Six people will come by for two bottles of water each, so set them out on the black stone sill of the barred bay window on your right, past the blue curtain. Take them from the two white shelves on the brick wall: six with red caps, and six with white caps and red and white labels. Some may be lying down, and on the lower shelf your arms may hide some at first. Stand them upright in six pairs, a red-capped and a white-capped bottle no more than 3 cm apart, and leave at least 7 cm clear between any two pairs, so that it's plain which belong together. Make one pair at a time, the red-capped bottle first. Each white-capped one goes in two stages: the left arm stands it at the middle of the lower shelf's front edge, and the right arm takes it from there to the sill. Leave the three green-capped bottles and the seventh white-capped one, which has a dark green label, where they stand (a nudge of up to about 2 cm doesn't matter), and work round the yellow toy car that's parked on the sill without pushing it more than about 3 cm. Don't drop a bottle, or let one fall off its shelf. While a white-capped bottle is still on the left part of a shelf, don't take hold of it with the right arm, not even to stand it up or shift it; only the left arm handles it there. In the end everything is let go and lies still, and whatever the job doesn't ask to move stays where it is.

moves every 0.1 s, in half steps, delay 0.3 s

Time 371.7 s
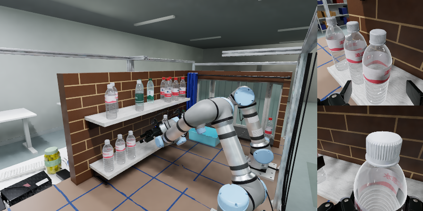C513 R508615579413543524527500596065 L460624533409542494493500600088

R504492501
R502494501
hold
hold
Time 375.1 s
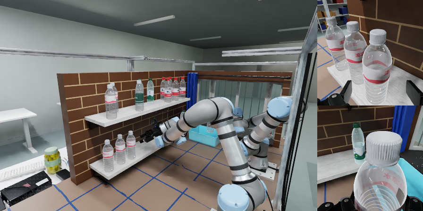C513 R616615622457545578588501547065 L460624533409542494493500600088

R509500514498504499490
R543504553498520499490
R598510614496544499490
R671520677496572499490
R653516657496564499490
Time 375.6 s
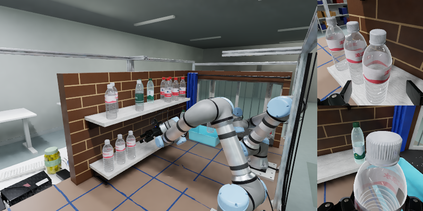C513 R616616623458546578588501547065 L460624533409542494493500600088

R722526687496584499490
R676520639498564499490
R756534662498588499490
R705528620498568499490
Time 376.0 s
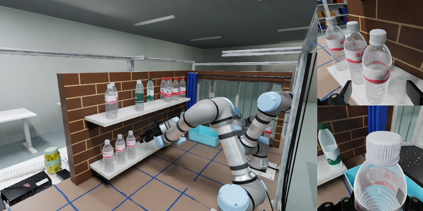C513 R633618641480548585597502522065 L460624533409542494493500600088

R792544632498594499490
R732534596500574500490
R822552592501598498490
R753540561501576498490
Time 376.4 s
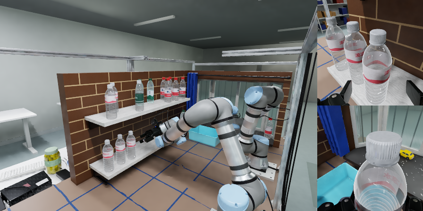C513 R659622659508549587600501490065 L460624533409542494493500600088

R834560541502598497490
R759548521502576497490
R829566490504596495490
R751550483502574497490
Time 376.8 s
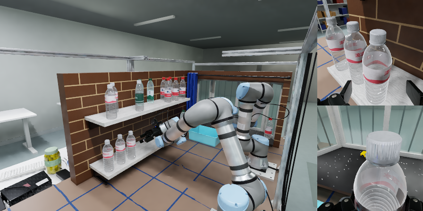C513 R689627669535549580591501460065 L460624533409542494493500600088

R802566446504590495490
R727550450502568497490
R759564417504580495490
R692548430504560495490
